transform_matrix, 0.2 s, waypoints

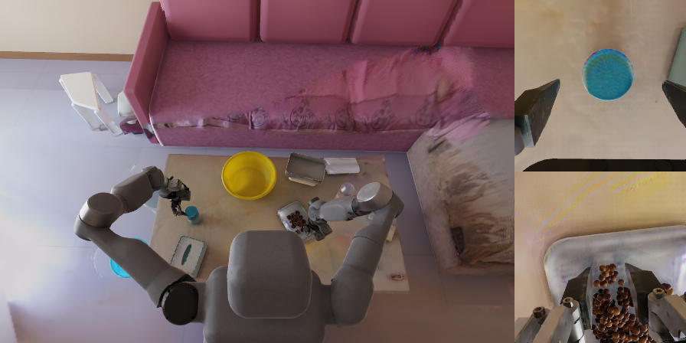R 401 -248 19, 0 0 -100, -52 85 0, 32. L 466 358 172, 0 -32 -95, -100 3 0, 87. Camera -83 28 1523, 49 0 -87, 2 -100 1
right matrix: -0.855 -0.519 0.001 0.401 -0.519 0.855 0.002 -0.248 -0.002 0.001 -1.000 0.019; gripper: 0.032
left matrix: -0.026 -1.000 -0.005 0.466 -0.949 0.026 -0.316 0.358 0.316 -0.003 -0.949 0.172; gripper: 0.087

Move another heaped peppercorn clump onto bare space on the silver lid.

right matrix: -0.855 -0.519 0.001 0.401 -0.519 0.855 0.002 -0.249 -0.002 0.001 -1.000 0.019
left matrix: -0.024 -1.000 -0.003 0.466 -0.949 0.024 -0.315 0.358 0.315 -0.004 -0.949 0.172; gripper: 0.088
